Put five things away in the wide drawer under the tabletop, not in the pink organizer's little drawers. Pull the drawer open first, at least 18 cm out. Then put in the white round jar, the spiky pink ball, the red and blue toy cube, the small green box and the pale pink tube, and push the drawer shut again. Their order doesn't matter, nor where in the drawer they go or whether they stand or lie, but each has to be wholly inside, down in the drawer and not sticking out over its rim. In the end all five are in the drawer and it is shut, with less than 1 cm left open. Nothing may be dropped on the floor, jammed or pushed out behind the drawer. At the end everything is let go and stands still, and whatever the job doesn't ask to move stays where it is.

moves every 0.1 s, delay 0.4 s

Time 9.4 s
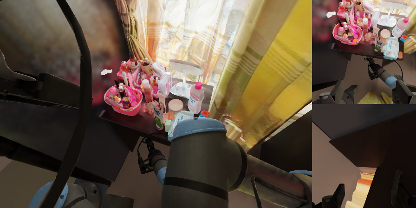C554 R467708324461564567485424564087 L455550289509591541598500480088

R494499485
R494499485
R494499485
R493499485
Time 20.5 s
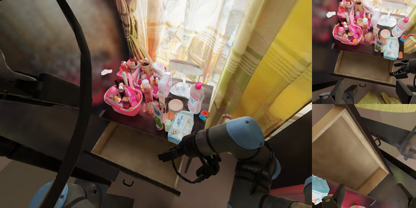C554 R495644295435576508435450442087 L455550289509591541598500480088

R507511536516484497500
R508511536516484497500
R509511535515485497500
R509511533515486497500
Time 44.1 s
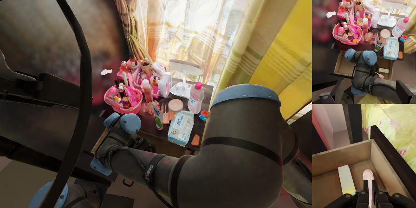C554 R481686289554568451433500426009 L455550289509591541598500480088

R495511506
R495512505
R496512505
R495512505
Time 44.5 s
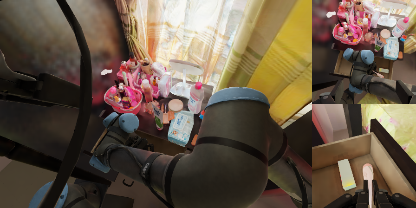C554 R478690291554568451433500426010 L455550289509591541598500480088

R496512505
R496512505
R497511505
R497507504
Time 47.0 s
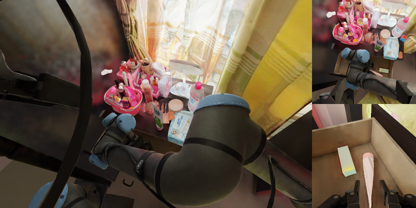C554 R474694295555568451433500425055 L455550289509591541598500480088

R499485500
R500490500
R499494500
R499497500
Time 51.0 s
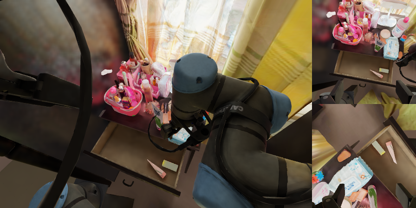C554 R510624305497600508411501454087 L455550289509591541598500480088

R521524565511513500500
R512512530505506500500
R503502508
hold
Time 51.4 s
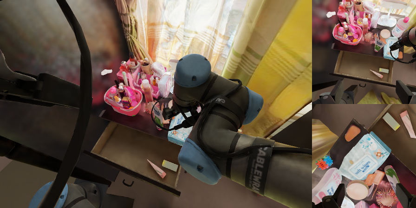C554 R516636339499596527403506474087 L455550289509591541598500480088

hold
hold
R498506505
R491519516503503502500
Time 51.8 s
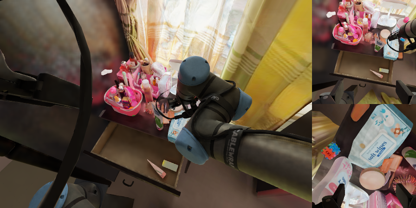C554 R518638344499595530403506478087 L455550289509591541598500480088

R485535530507506505500
R483545537510508507500
R487545534509507506500
R492532523506505504500
R497515510503503502500
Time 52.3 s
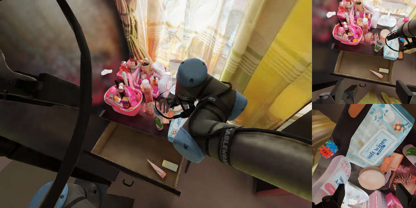C554 R514646351497594535402504483087 L455550289509591541598500480088

R500504502
hold
hold
hold
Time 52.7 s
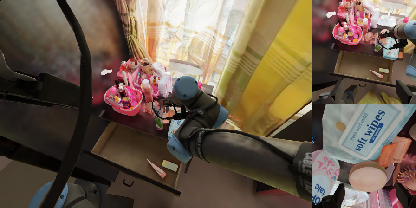C554 R511656358495591542401500488087 L455550289509591541598500480088

R500505502500501500500
R500509504501502500500
R500513506
R500512506
R499514506
R499513507
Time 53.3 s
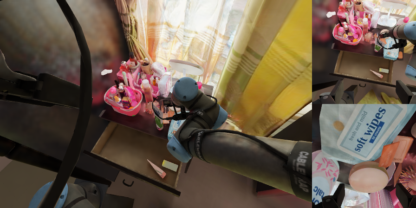C554 R511658359495590543401500490087 L455550289509591541598500480088

R499512507
R500512507
R500509505
R500507504
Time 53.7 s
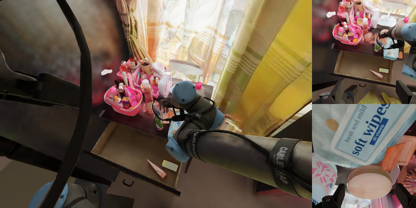C554 R511663361496590543400500491087 L455550289509591541598500480088

R500503502
R500502502
R500500501500500500460
R500500501500500500460
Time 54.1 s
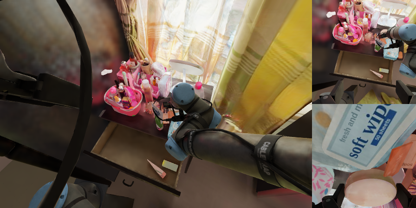C554 R511666363496590543400500491087 L455550289509591541598500480088

R500500500500500500460
R500500500500500500460
R500500500500500500460
R500500500500500500460
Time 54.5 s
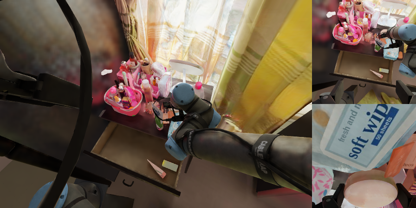C554 R511667363496590543400500491078 L455550289509591541598500480088

hold
hold
hold
hold
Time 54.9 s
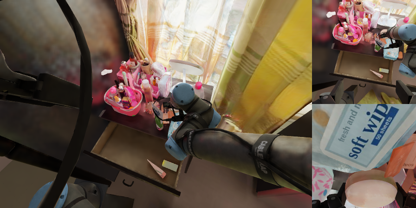C554 R511666363496590543400500491078 L455550289509591541598500480088

R500494500
R500488500
R499482500
R499481501
R499481501
R499482501
R499481500
R500481500
R500481500
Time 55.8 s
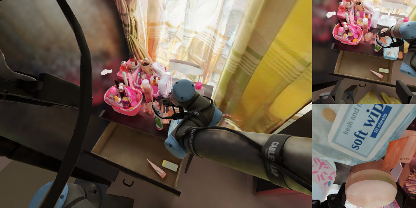C554 R511660363496590543400500491078 L455550289509591541598500480088

R499482501
R499482501
R499481501
R500487500
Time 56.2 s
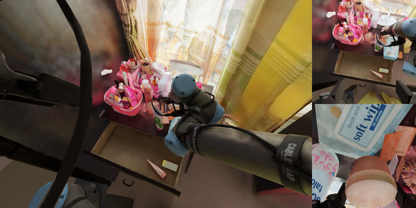C554 R511654363496590543400500491078 L455550289509591541598500480088

R500493500
R500498500
hold
hold
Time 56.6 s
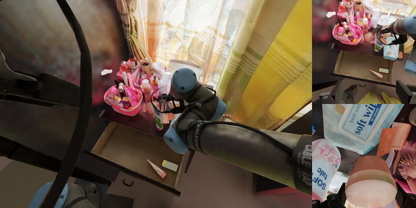C554 R511649363496590543400500491078 L455550289509591541598500480088

hold
hold
hold
hold
R490492501500497500490
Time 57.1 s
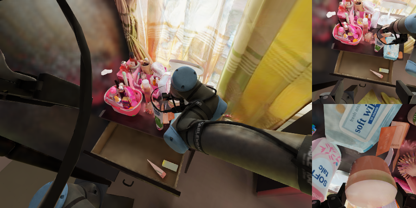C554 R511649363496590543400500491078 L455550289509591541598500480088

R466473501499489500490
R438449498498479499490
R423432493498473499490
R429431489498474500490
R451449490499481500490
R477475494499491500490
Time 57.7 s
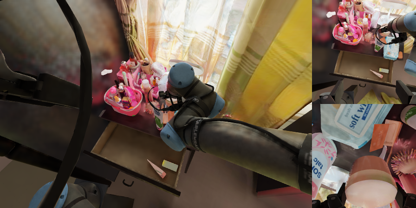C554 R501640363491591541402500479078 L455550289509591541598500480088

R494494497
hold
hold
hold
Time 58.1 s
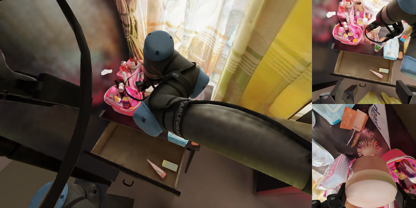C554 R481621360482591536411500455078 L455550289509591541598500480088

R480509494500496500490
R433535476500485500490
R378568448500472500490
R406555457500478500490
R403562442500476501490
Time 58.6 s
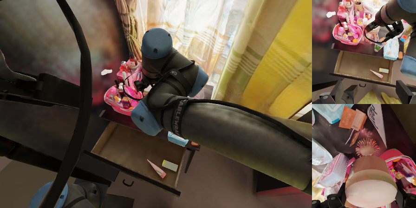C554 R480621360481591536411500454078 L455550289509591541598500480088

R408565434501476501490
R420557440500479500490
R458534464500488500490
R485512487500496500490
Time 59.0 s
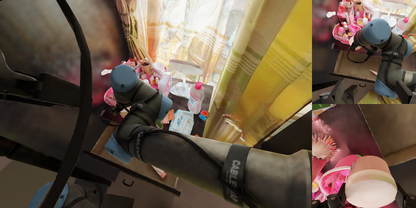C554 R446640345472591530427499432078 L455550289509591541598500480088

R489510490500497500490
hold
hold
hold
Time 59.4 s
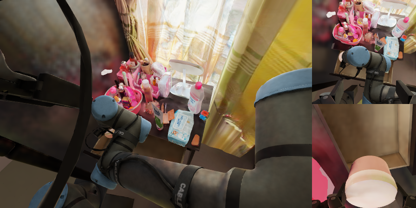C554 R423657327465591523444499417078 L455550289509591541598500480088

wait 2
R492523501501496500490
R478570502501487501490
R471613501501480501490
R478607499501481501490
R491558498501490501490
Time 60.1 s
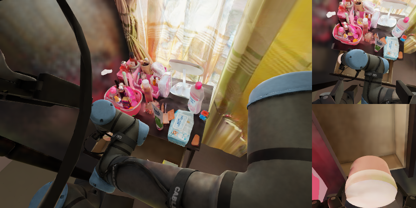C554 R421662327464591522446500416078 L455550289509591541598500480088

R498516499501497501490
hold
hold
hold
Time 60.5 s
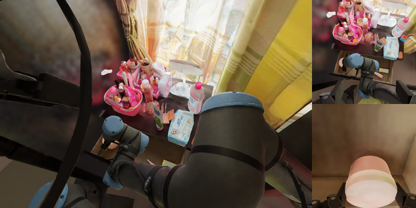C554 R414693327460590516463500407078 L455550289509591541598500480088

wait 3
R500502500
R500506500
R500509500
R500512500
R500510500
R500508500
